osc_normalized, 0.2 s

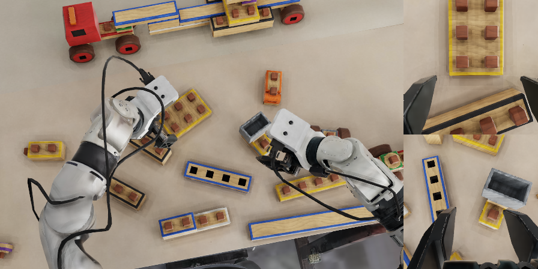R 310 -126 96, 36 56 -75, 84 -55 -1, 47. L 392 64 48, 24 -41 -88, -86 -52 1, 80. Camera 70 17 929, 31 -3 -95, -10 -100 0

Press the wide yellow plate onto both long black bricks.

[0.002, -0.001, 0.000, 0.000, 0.000, 0.000, -0.18, 0.009, -0.014, -0.031, -0.017, 0.003, 0.015, -0.97]
